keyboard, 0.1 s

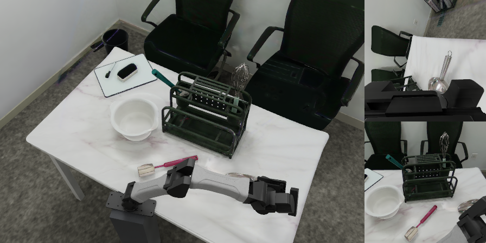R 305 1160 552, 45 60 66, -1 74 -67, 46. Camera 1302, 0 81 59, 100 0 0

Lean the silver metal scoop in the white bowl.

> a2 f9 s3 e1 j2
